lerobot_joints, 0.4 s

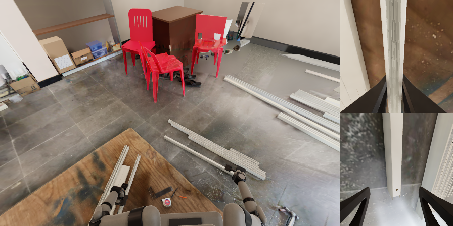R joints -4 40 -6 -80 -39 28 -47, 478 -459 57, 31 -21 -92, 77 -52 38, 73. L joints -22 65 -48 -79 53 47 -12, 290 454 49, -1 0 -100, -18 -98 0, 18. Camera -48 72 1340, 70 1 -71, -1 -100 -3
{"right_j1.pos": -4.3, "right_j2.pos": 40.2, "right_j3.pos": -6.1, "right_j4.pos": -79.7, "right_j5.pos": -38.9, "right_j6.pos": 28.5, "right_j7.pos": -46.6, "right_grip.pos": 81, "left_j1.pos": -21.9, "left_j2.pos": 65.1, "left_j3.pos": -47.8, "left_j4.pos": -78.6, "left_j5.pos": 53.0, "left_j6.pos": 46.8, "left_j7.pos": -12.3, "left_grip.pos": 20}

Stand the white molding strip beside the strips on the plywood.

{"right_j1.pos": -4.3, "right_j2.pos": 40.2, "right_j3.pos": -6.1, "right_j4.pos": -79.7, "right_j5.pos": -38.9, "right_j6.pos": 28.5, "right_j7.pos": -46.6, "right_grip.pos": 82, "left_j1.pos": -21.3, "left_j2.pos": 63.4, "left_j3.pos": -47.2, "left_j4.pos": -76.7, "left_j5.pos": 51.5, "left_j6.pos": 46.3, "left_j7.pos": -13.0, "left_grip.pos": 0}
